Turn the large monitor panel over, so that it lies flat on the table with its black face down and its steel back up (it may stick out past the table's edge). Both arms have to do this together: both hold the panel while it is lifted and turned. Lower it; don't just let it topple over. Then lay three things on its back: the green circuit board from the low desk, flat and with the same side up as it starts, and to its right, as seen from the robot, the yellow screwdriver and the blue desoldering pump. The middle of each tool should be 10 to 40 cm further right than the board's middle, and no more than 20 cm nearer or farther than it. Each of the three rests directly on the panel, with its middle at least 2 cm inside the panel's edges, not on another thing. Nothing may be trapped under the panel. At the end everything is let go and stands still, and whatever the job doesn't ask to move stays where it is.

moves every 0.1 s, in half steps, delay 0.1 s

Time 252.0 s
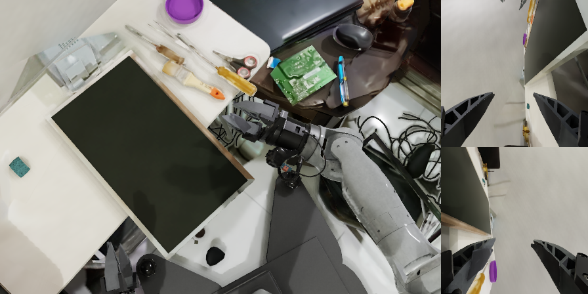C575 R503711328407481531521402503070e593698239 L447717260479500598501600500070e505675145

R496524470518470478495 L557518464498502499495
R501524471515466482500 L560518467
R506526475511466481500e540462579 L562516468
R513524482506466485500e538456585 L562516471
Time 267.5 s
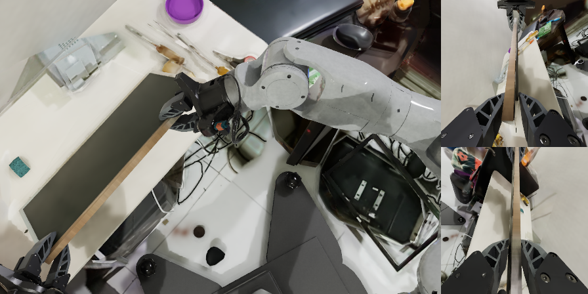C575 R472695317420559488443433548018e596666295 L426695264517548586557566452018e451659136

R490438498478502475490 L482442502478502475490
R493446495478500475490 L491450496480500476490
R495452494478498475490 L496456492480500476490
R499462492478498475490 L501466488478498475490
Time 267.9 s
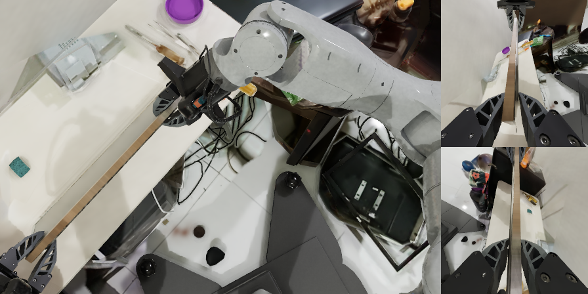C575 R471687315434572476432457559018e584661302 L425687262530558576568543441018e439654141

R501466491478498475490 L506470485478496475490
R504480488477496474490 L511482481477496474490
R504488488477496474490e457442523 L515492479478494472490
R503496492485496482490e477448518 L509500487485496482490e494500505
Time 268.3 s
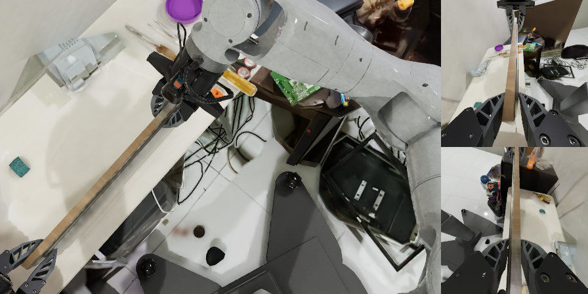C575 R473683312450578461424483563018e574654306 L427684258541563566576517437018e434651143

R504502498494498488490 L506502492494500491490
R502506501498500496514 L501502498
R502510501498500499508 L502506501
R519506525500500500508e517470507 L500504503500500500514
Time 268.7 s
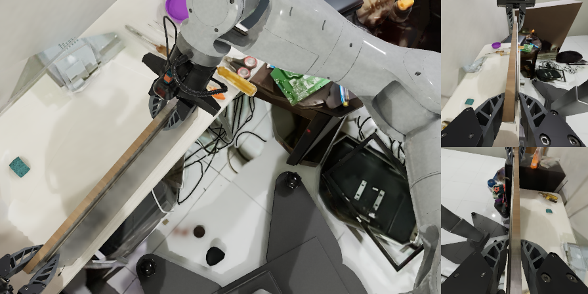C575 R473683311456578457423491563023e571648308 L428684256544564564578509438018e434651144

R536502550e524460507 L498500503498500499511
R547498572 L498498503498500499508
R540510565493510503500 L485510494502492497500
R534524563485518507500 L473522486505484493500
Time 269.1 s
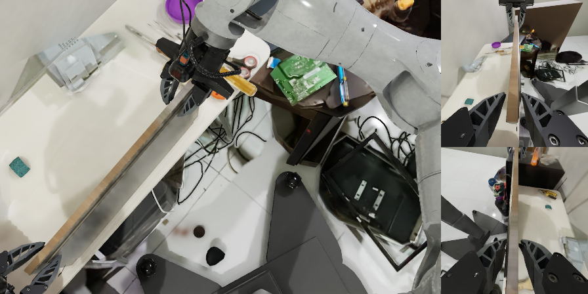C575 R479683320455578456423491563027e575644309 L428685257544563564578509438027e434651144

R531532556483518507500e518502498 L471528482504482491500
R516532533480522511506e527506497 L481528492504478491506
R503534520481526513506 L489530502507472490506
R501538508478526517507 L499532504510472490508
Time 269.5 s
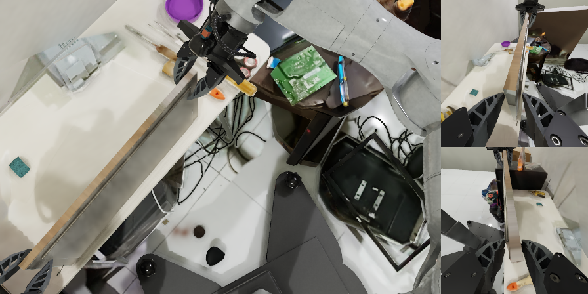C575 R482688329443568454433493574031e579646308 L422690255536559572587506451031e441655140

R501540506479528519500 L502532504510472490505
R502542504481528521507 L501534506509472491508
R503544500481526521505 L503534507510472493506
R498544496482526522509 L506536509510472493510
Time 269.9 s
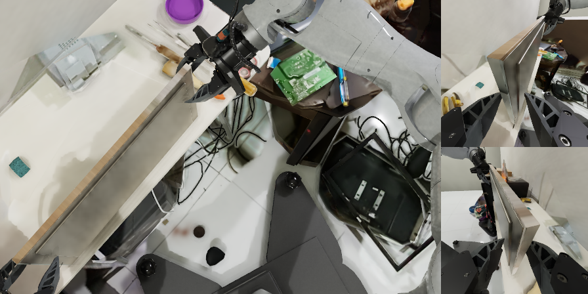C575 R481695330425551459450495586039e587654304 L421697256522552583596504472040e451661137

R495546494482528522507 L510534514510472493507
R493548490484528523510 L512534518511472495511
R494550488487528522507 L511536520511472495508
R496548485489526522510 L513536519511472495512
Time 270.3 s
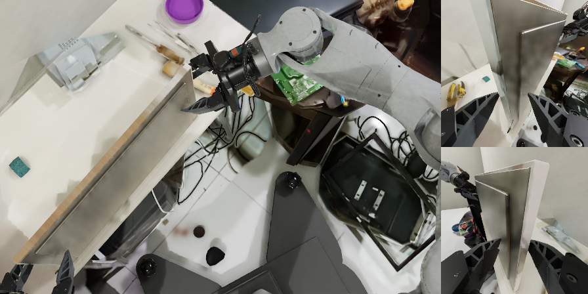C575 R478702330410532471469498595051e594663297 L421705258505546589600502494053e463666135

R496542485491522520507 L515530518511476498509
R499534487492518514500 L515520513510484497505
R499528492495514511500 L510516510507486497500
R499520494496512512500 L504514508507488500500
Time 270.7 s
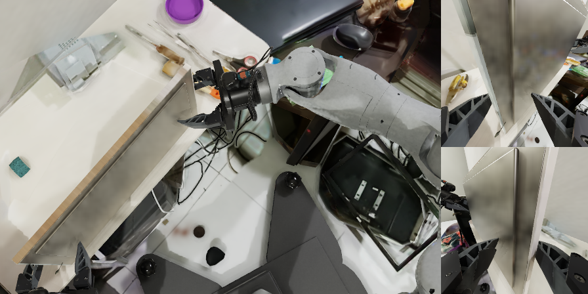C575 R477709328403518484484499599059e597670291 L423711260491541591600500510063e473671136

R499522494498510510500 L507512507507490500500
R500522493498508506500 L502512504503492500500
R500520493498506506500 L504512505503492500500
R500520493498506506500 L504512505503492500500e527514510
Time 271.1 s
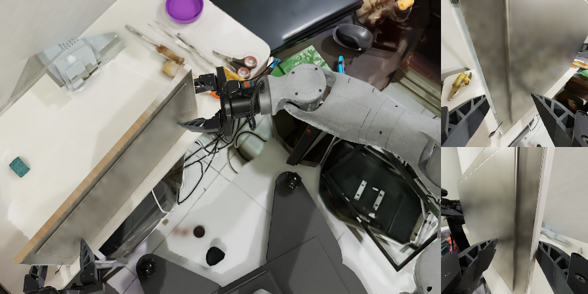C575 R477711328401511492491499600060e598673288 L423714261484537591598501517063e478673137

R500518493 L505508503
R501520491497504500500 L506508502501498498500
R500522490496504502500 L508510503503496500500
R500520490497502500473 L508510503501496498474
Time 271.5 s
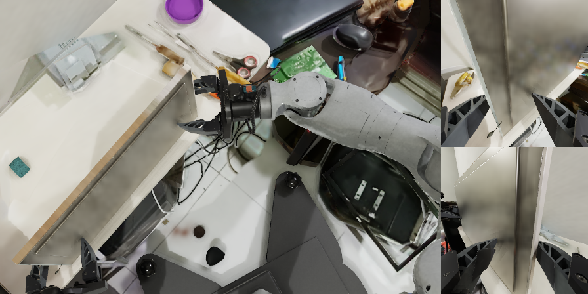C575 R477712329400506495495499600062e598675287 L422715261480536591598501521065e481674138

R501518488497500498472 L509508501500500497473
R501518488498500496473 L509508501500502497474
R501518488 L509508501
R501518488 L508508503
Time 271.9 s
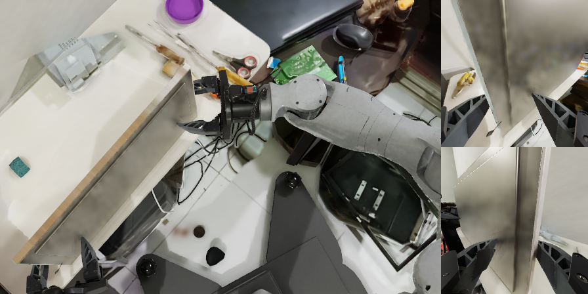C575 R477712329400505497497499600062e598675287 L422715261478535591597502523065e482675139

R500518490 L508508503
R500518490 L509508501
R501516488 L509508501
R501516488 L509508501
R500518490 L509508501
R500518490 L509508501
R501516488 L509508501
R501516488 L509508501
R505496486487498494490 L513486499505500486490
R509476484475500490490 L517464497512500476490
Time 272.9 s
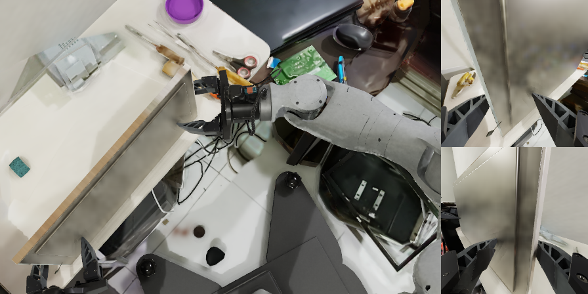C575 R477712329400507497497501600062e599675287 L423715261479535591597500523065e482675139

R509472484465502490490 L516460499518498471490
R505472486466504493490 L509462504521494471490
R500478490466508493490 L507476507519490469490
R496486492466510493490 L506486509516490470490
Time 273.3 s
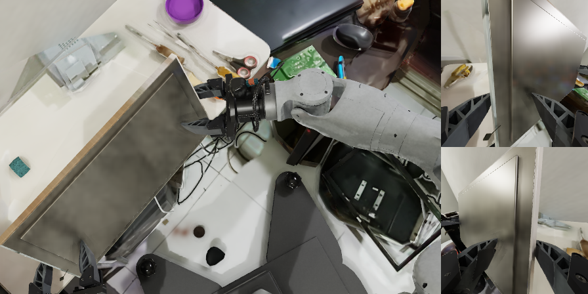C575 R480711327401517498502525597060e604672286 L424712259482532593594477526063e486674139

R491498491467510491490 L504498512514488470490
R490504490468510490490 L501502513510486473490
R488510489469512488490 L500508514507484473490
R484512488470512486490e493518490 L497512518505482472490e532528535
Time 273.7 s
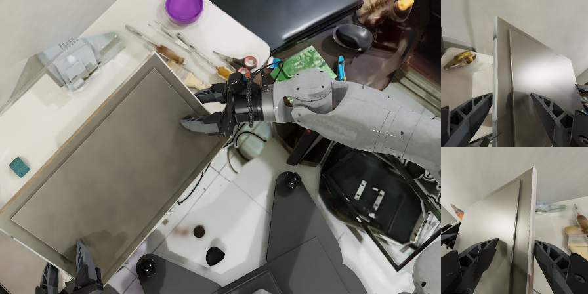C575 R480715327404527503516547587059e605671286 L424715259478532592583457535060e491677142

R479518488472512485490e485524490 L495518518502482472490e531532539
R476518488470514486490 L491518520501482474480
R473520486473512486490 L491520523497484476482
R473518486478510487480 L493518524497486480484
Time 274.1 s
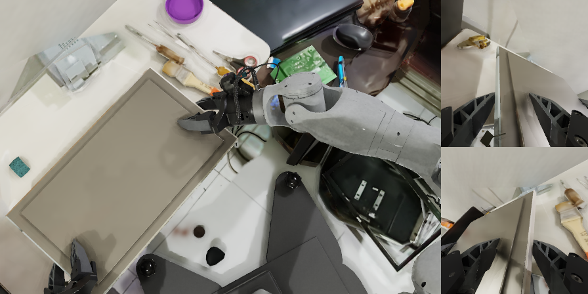C575 R480723328410543507534560572055e603674284 L421723259471541587567444549055e497682149

R474506484485506494481 L497504522501492488485
R474504482486504495482 L498498523502494490486
R473506479486502495483 L498498523500494490487
R475504477488500496490 L497496525501496491488
